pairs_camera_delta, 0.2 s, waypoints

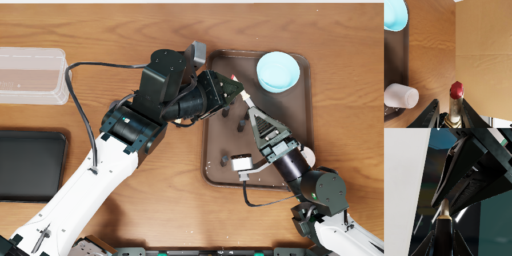R 121 -31 671, -57 -82 -3, -12 12 -99, 14. L 84 -74 668, 84 -23 49, 43 -27 -86, 17. Camera 908, 0 -34 -94

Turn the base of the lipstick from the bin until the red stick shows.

R: position x=+0 y=-1 z=+1 rotation rx=-7.5 ry=-10.5 rz=-0.8 grip=-14 | L: grip=-15
